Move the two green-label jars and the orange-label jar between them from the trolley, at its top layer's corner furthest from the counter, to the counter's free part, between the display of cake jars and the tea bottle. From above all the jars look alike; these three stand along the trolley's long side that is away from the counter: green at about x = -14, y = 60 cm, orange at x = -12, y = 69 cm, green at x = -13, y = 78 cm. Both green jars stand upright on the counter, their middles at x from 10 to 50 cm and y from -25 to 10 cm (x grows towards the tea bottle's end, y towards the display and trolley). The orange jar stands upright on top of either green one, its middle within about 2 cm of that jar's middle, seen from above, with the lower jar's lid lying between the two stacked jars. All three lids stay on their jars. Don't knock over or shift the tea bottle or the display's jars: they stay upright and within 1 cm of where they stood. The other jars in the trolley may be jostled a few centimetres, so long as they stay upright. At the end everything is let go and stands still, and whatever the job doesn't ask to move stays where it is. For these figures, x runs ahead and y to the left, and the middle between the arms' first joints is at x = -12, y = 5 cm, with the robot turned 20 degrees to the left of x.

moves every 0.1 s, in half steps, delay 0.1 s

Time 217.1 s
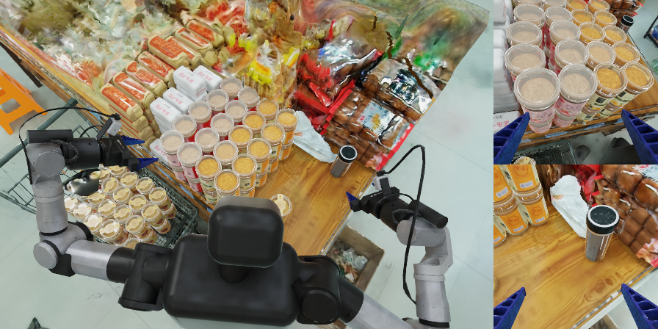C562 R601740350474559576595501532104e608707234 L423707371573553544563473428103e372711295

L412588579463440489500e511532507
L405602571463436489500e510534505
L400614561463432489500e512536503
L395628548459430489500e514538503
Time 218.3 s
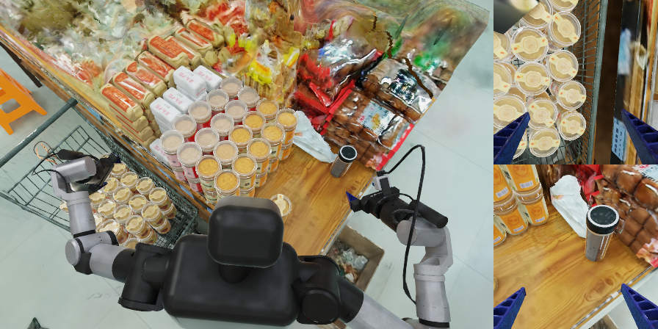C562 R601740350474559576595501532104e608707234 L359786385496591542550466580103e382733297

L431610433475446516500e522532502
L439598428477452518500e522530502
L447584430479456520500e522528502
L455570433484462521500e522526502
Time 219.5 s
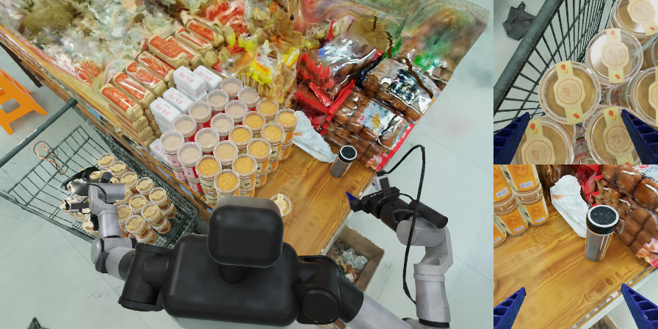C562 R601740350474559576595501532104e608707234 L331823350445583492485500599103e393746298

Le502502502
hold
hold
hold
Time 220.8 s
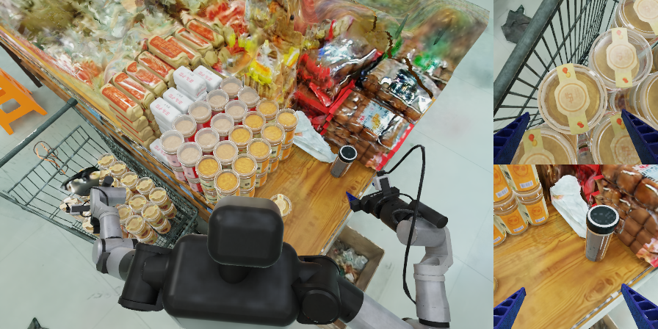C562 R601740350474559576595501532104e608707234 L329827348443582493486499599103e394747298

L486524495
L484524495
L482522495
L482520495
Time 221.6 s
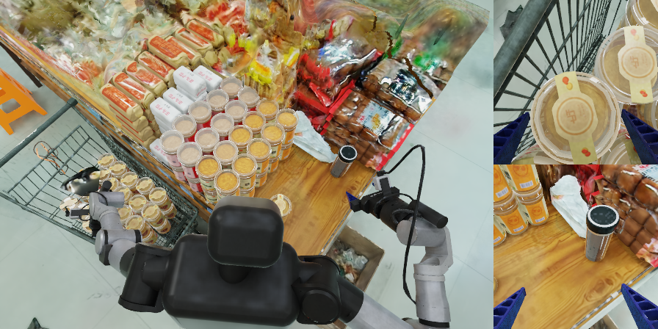C562 R601740350474559576595501532104e608707234 L325835347443582492487500599103e396745305

L496500500500500500460
L498498500500500500460
L498498500500500500460
L498498500500500500460
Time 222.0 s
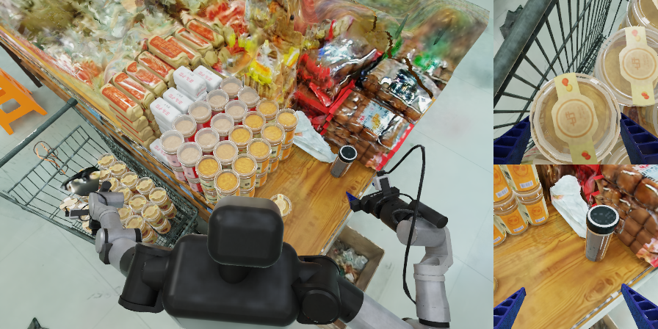C562 R601740350474559576595501532104e608707234 L324836347443582492487500599087e396745305

L498498500500500500460
L496462500500512500490
L498454500500514500490
L492426503502522502490
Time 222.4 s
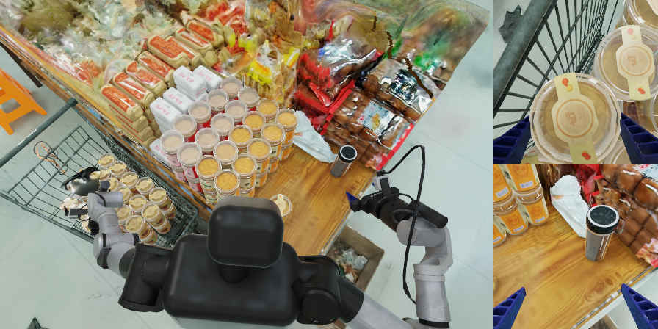C562 R601740350474559576595501532104e608707234 L325833346444582494491501600087e394746300

L500450504502516500490
L492474503502506504490
hold
hold
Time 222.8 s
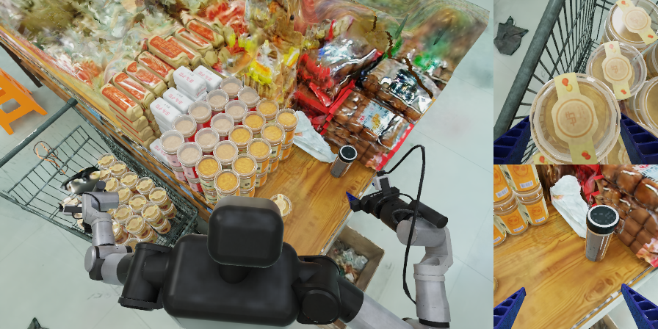C562 R601740350474559576595501532104e608707234 L324825347443582500500500600087e390746291

hold
L498470500500508500490
L498440500500518500490
L494404502502528502490
L496390504502532502490
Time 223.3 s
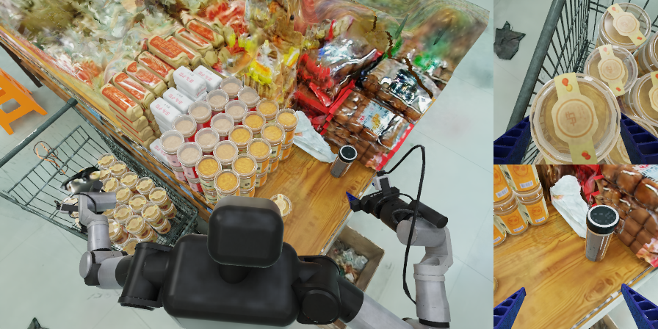C562 R601740350474559576595501532104e608707234 L324819347443582503506501600087e388745287

L504382504502536502490
L517384507502538502490
L539394509500536502490
L557402512500536502490
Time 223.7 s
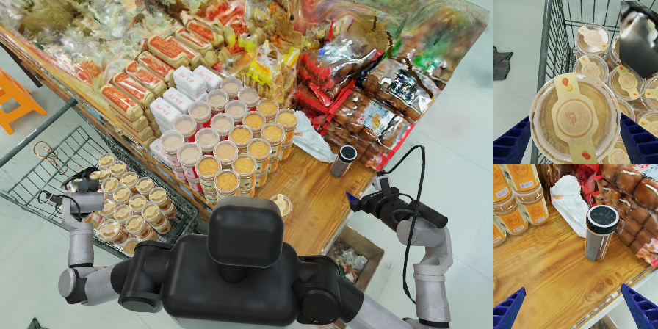C562 R601740350474559576595501532104e608707234 L328795347447583519534500594087e380737272

L575414515502538502490
L581420514502536502490
L585426516502534502490
L586424518502534502490
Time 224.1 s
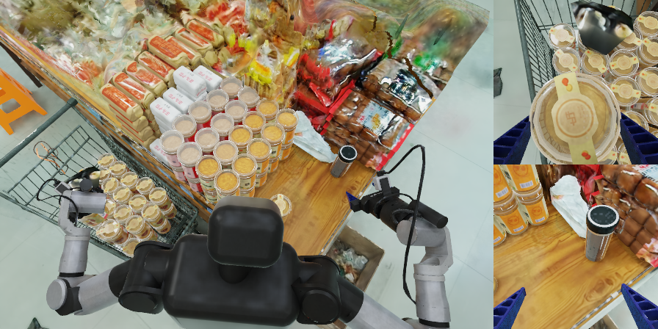C562 R601740350474559576595501532104e608707234 L344778350454583532558500582087e377731266

L587424516502536502490
L585422516502536502490e478452496
L583424516502534502490e474442502
L583424516502534502490
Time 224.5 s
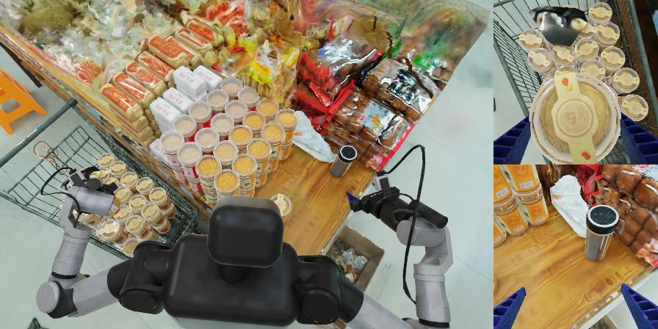C562 R601740350474559576595501532104e608707234 L360765352463583542574500567087e374725265

L571436511502530502490
L557444514502526502490e485452511
L531468508502512500490e488458505
L504488504
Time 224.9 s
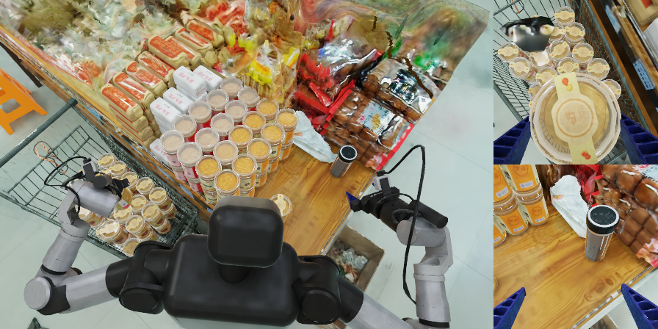C562 R601740350474559576595501532104e608707234 L376752355473583550587500548087e371716267

hold
hold
hold
L508500503500504500490e500500504
L533504506498514496490e501506512
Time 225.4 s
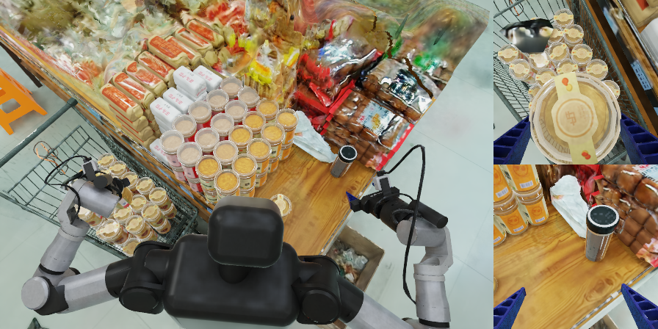C562 R601740350474559576595501532104e608707234 L377751355473582550588500548087e370714267

L571508511493530490490e502516524
L603508512493544486490e503522536
L631504510493558484490e505528546
L653496503495570484490e508530556
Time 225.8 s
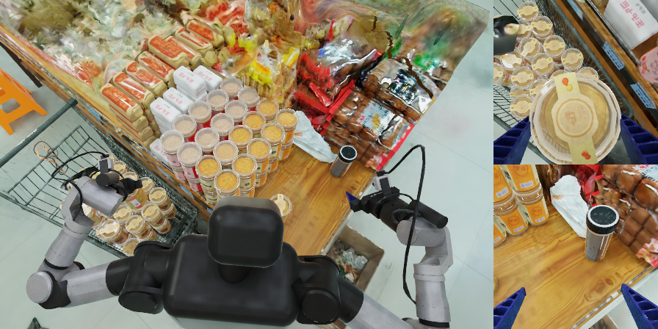C562 R601740350474559576595501532104e608707234 L394753357492586551597495523087e371717273

L668486494497580484490e513528567
L677474477499590486490e516524575
L675464457505598488490e520518583
L666456438509602489490e524514584
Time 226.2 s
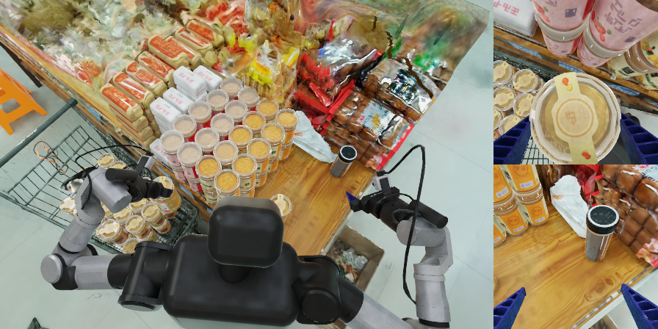C562 R601740350474559576595501532104e608707234 L429749353531586541591484463087e374723286

L649452421512602493490e529504588
L628450408516604495490e531494588
L601456400516600497490e532488582
L575462398516594499490e534482576
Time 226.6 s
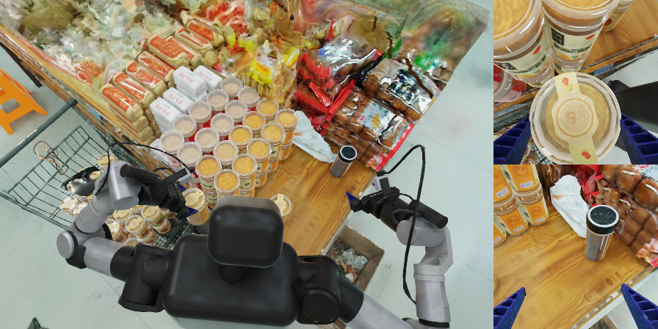C562 R601740350474559576595501532104e608707234 L458740335557581513539487409087e379723303

L551468404516586501490e531478566
L530474416514574501490e528476556
L515482431512560501490e525480542
L508488449508544501490e520484531
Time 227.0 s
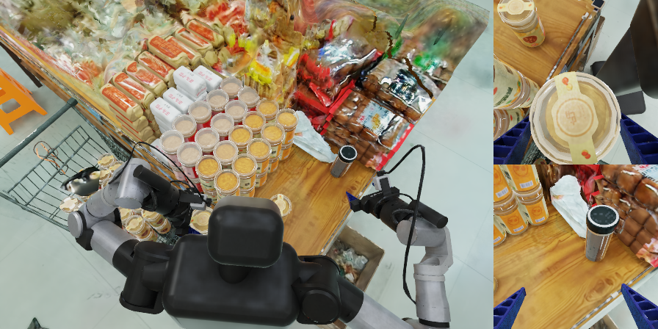C562 R601740350474559576595501532104e608707234 L468733316557581486480497402087e385719316

L504494470504526502490e511490519
L501498488502510500490e505496508
hold
hold
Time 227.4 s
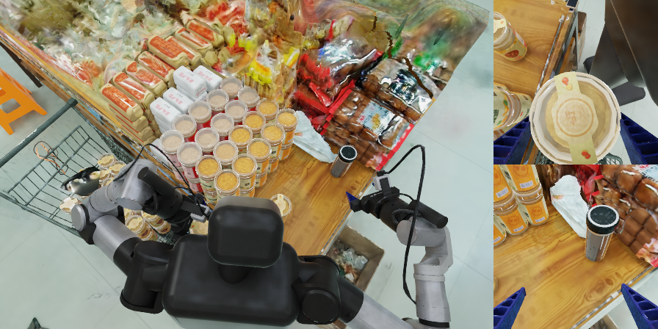C562 R601740350474559576595501532104e608707234 L468732311554582480465500406087e387717319

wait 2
L504498502e502500504
L520494505496500494490e511502511
L543488511491498489490e522506520
L561482516487498487490e534508530
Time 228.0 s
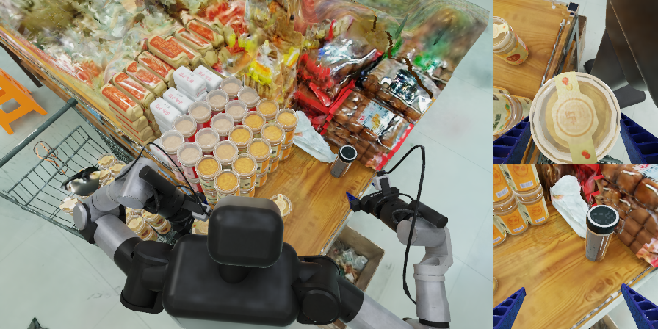C562 R601740350474559576595501532104e608707234 L471731311556580479465500406087e389718321

L578480518485500485490e545506539
L594480521483500483490e555508544
L608484520481500485490e566506547
L618492517483500489490e576500549
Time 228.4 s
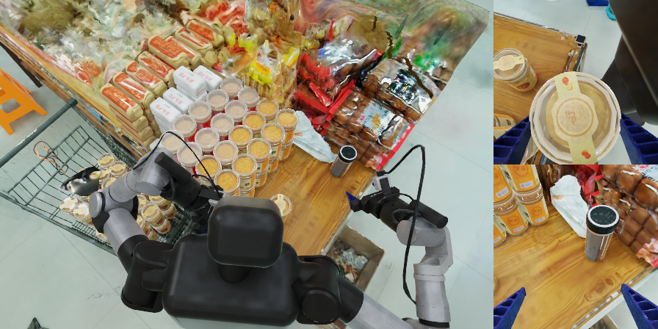C562 R601740350474559576595501532104e608707234 L489727316565570471466493406087e399720329

L625506513485500493490e584494548
L631520506486500499490e589490544
L630536500490500505490e595484539
L626552495497502508490e597478533
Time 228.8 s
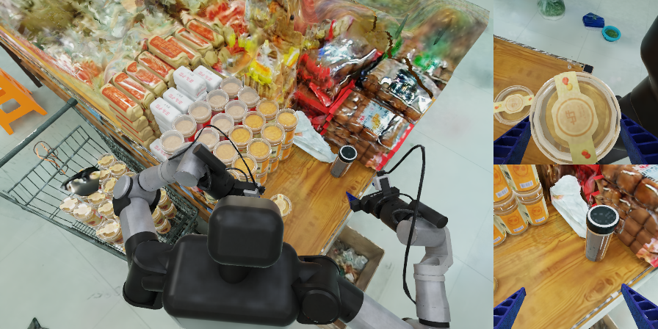C562 R601740350474559576595501532104e608707234 L512729318568564465466486407087e414719337

L618568489503502512490e596476525
L607580488507500514490e594472517
L591588489513502515490e587472510
L576592492517502515490e581472504
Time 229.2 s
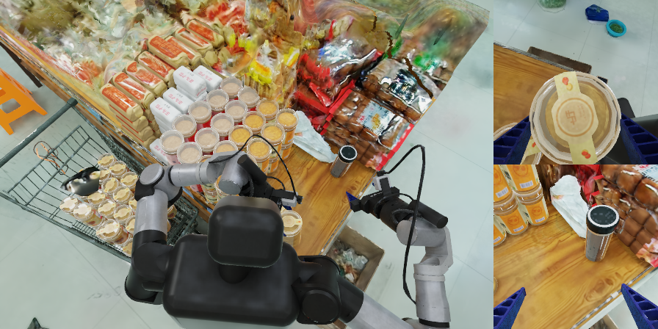C562 R601740350474559576595501532104e608707234 L540744317563570467466486407087e436714343

L560588498519502515490e570474499
L544580503521502512490e560476496
L533564506519502509490e548480494
L521548507515502507490e534486496
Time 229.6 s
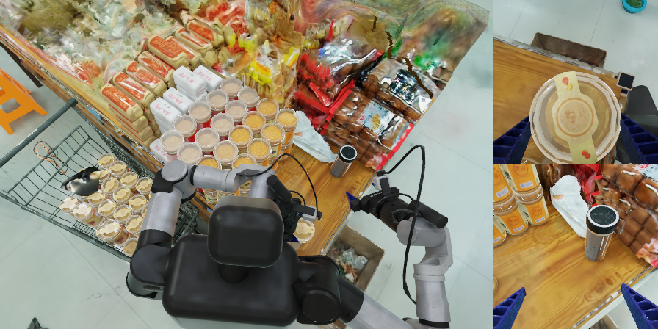C562 R601740350474559576595501532104e608707234 L551759316557579475466495406087e449710343

L511528507508502505490e522492496
L504510504e508496499
hold
hold
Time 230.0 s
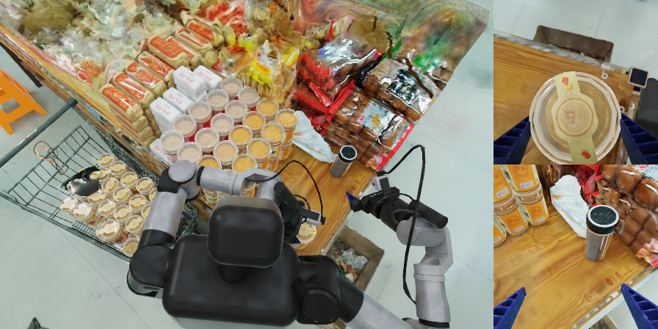C562 R601740350474559576595501532104e608707234 L554766317553582480465500406087e454708342

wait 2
L500512500
L500524500
L498522500
L500514500
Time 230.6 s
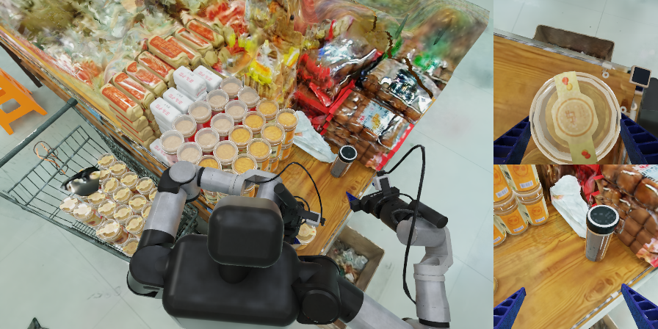C562 R601740350474559576595501532104e608707234 L554768317553582480465500406087e454709342

L500506500500500500518
L500504500500500500518
L500502500500500500514
hold
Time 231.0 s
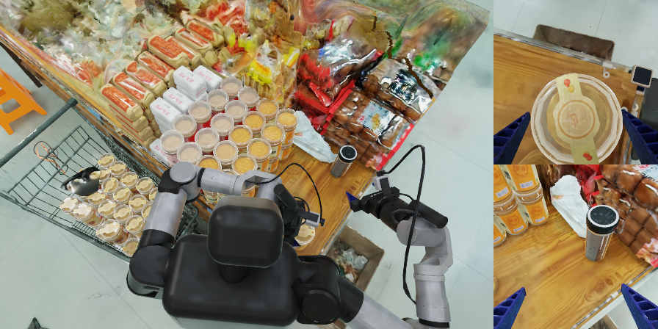C562 R601740350474559576595501532104e608707234 L554769317554582480465500406102e454710342

hold
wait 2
L496470500
L494438500
L460422503499510492500
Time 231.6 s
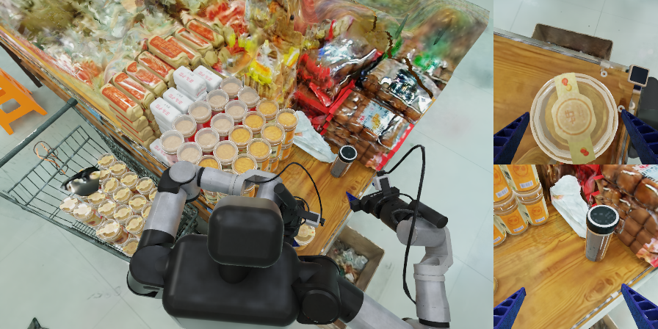C562 R601740350474559576595501532104e608707234 L553768317553582479465499406102e454709342

L422426502495518488500
L404434503493518488500e392484510
L404436499495520488500e394488502
L404438507497510484500
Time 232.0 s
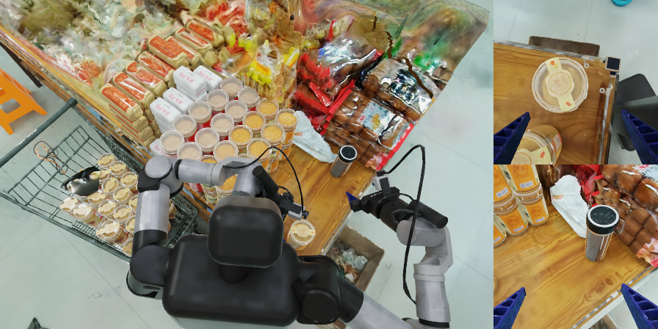C562 R601740350474559576595501532104e608707234 L540753317555578471455499411102e439704344

L405436511495502480500
L405436515496492476500
L409438523496480472500
L420446524496476472500
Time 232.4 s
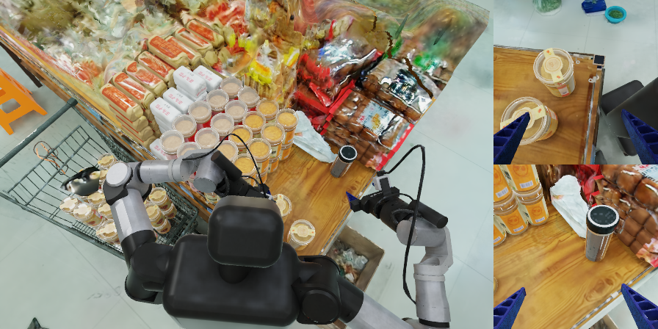C562 R601740350474559576595501532104e608707234 L520739319565569468453503412102e413704340

L428454525496472474500
L434456525498470474500
L434458525498470476500
L434458525496470476500
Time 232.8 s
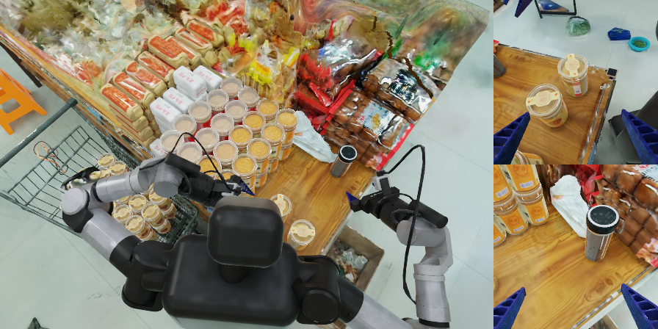C562 R601740350474559576595501532104e608707234 L503727326584551483475509404102e384703318

L434458527496470476500
L434460527496468476500
L432460527496468476500
L428458529494466474500e486604389
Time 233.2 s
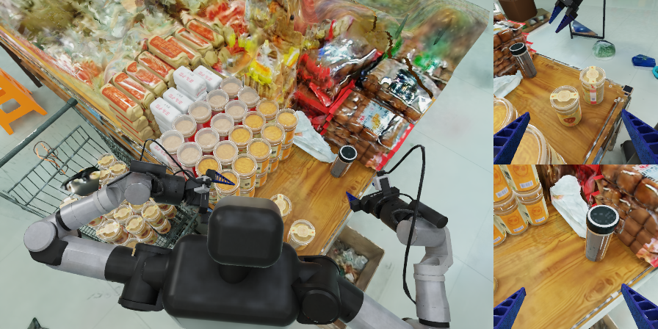C562 R601740350474559576595501532104e608707234 L490718331594535500497509400102e371701294

L426454532496466474500e504616397
L432452529498470474500
L434456527498470474500
L441462522496474478500
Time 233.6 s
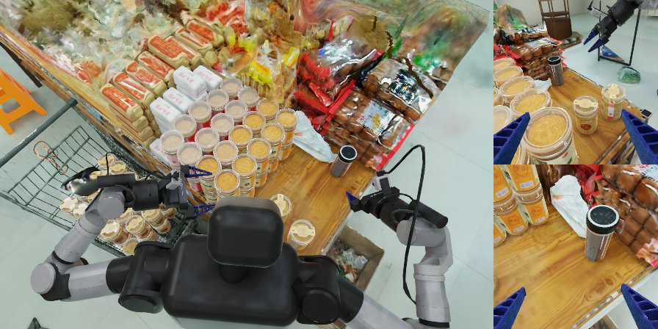C562 R601740350474559576595501532104e608707234 L475709337596516522521504402102e372720274

L451470518497478482500
L475484510499488490500
L494496502e506512498
hold
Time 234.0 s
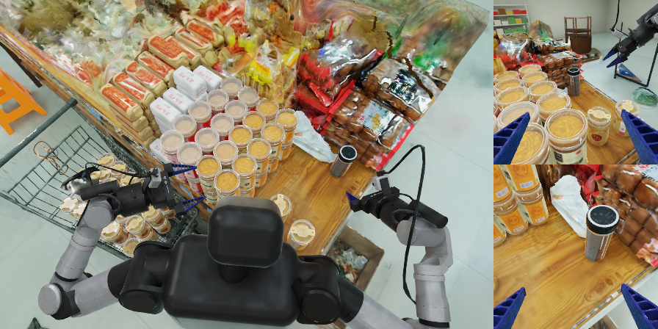C562 R601740350474559576595501532104e608707234 L468704340594507533533500406102e375726265

hold
hold
hold
L495502508500498502500e500500502
L472512534500490504500e500502502
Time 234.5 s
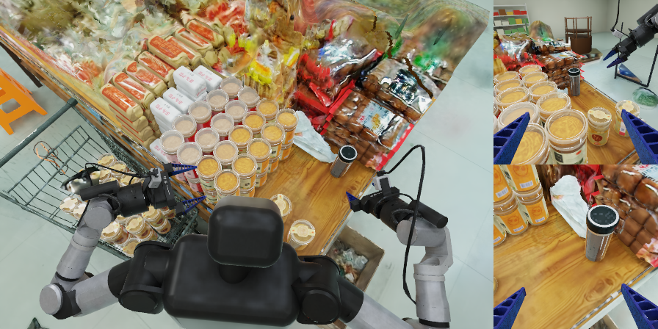C562 R601740350474559576595501532104e608707234 L467704340594507534534500406102e375727265

L441526569501480508500e504508500
L409544595501470510500e506514500
L378562613499460512500e510518497
L349586621491454517500e510520499
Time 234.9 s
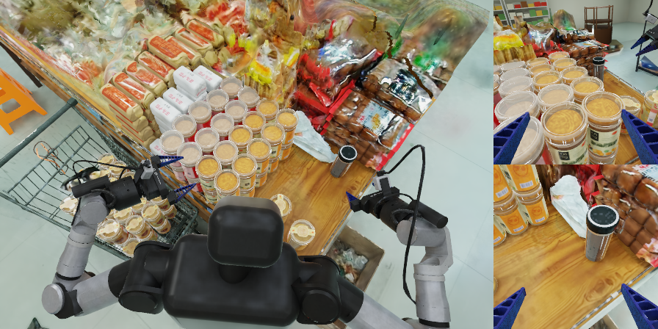C562 R601740350474559576595501532104e608707234 L453711356586513549549504413102e376729265

L320610616485450519500e512522503
L299634597480448522500e514524501
L287662570472446522500e514524501
L284684534464448523500e516526501
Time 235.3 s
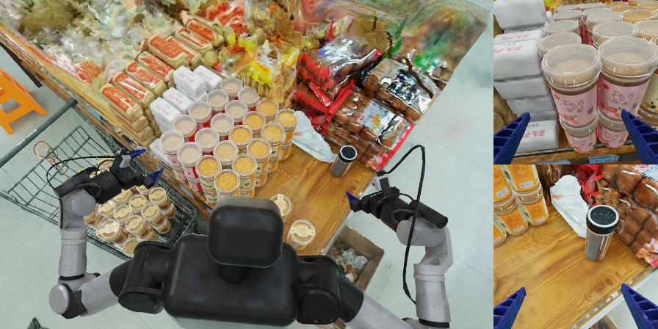C562 R601740350474559576595501532104e608707234 L414737378559533574577506436102e379734265

L289704493455452521500e516526503
L306708454451456518500e516524503
L332706418449460516500e516524503
L362694392447466512500e516522503
